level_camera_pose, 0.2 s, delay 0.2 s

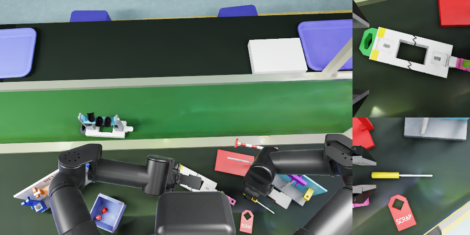R 291 1181 150, 9 99 -6, -57 0 -82, 36. L -24 1190 203, 16 98 7, -23 11 -97, 98. Camera 1252, -2 92 38, 100 2 0
R573795287509599494443500418036 L494798301516598507477511403098

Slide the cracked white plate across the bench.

R573795287509599493443500418036 L499799305511599502464506407098
